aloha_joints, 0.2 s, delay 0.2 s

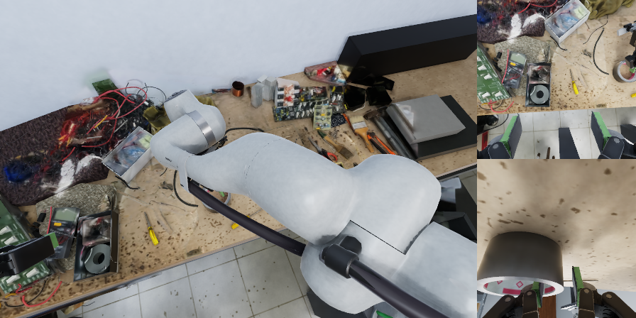R joints 53 59 -29 -68 28 87 0, 479 38 38, -50 -20 -84, 38 -92 0, 39. L joints 5 -62 7 -160 1 126 10, 353 388 389, 47 -1 -88, 0 -100 1, 88. Camera 214 77 775, 43 -13 -89, -30 -96 0
[0.083, -1.076, 0.115, -2.795, 0.019, 2.197, 0.174, 1.00, 0.922, 1.029, -0.498, -1.185, 0.490, 1.522, 0.003, 0.45]

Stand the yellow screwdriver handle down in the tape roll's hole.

[0.083, -1.076, 0.115, -2.795, 0.019, 2.197, 0.174, 1.00, 0.944, 0.926, -0.531, -1.240, 0.443, 1.523, -0.038, 0.45]
